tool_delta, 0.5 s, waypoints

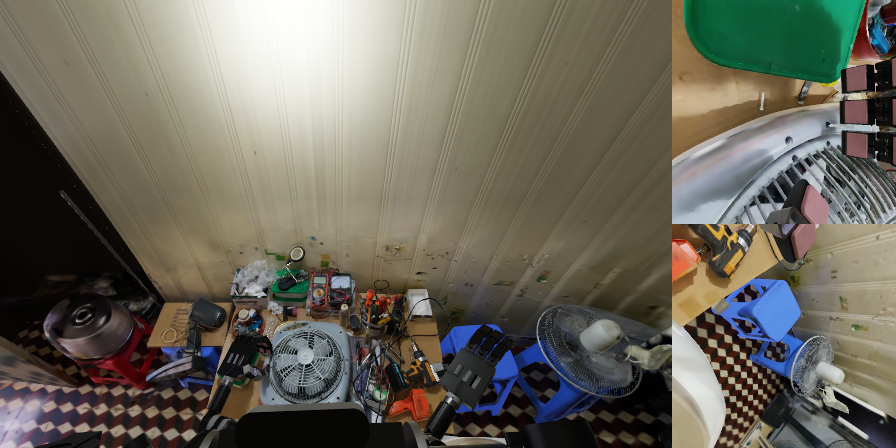R 414 1124 415, -5 37 93, 100 2 5, 117, tips -37 85 167, 68 210 227, 65 238 202, 64 257 170. L -306 1394 533, 97 10 24, 26 -47 -85, 64, tips -26 -97 157, -19 -161 173, -24 -183 148, -25 -201 120. Camera 1521, -1 73 69, 100 1 0

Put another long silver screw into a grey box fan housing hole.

Rt499500500i500500500m499500500r500500500 L497498502500500500499t500500500i500500500m500500500r500501500
